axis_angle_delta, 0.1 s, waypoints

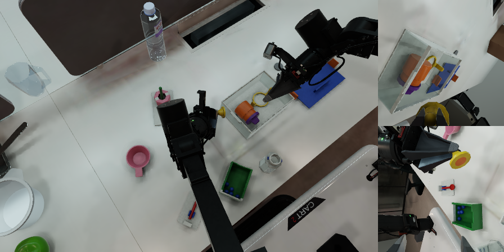R 337 -47 209, -2 90 -44, 22 -43 -88, 48. L 399 69 145, 25 -77 -58, 55 -39 74, 10. Camera 206 291 772, 30 -21 -93, -57 -82 0

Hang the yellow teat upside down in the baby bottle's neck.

right position: 0.0 0.0 0.3; rotation: 0.90 -0.27 0.35 1.2; gripper: 4.7
left position: -4.8 -3.4 3.0; rotation: -0.39 0.90 0.21 35.0; gripper: 0.0
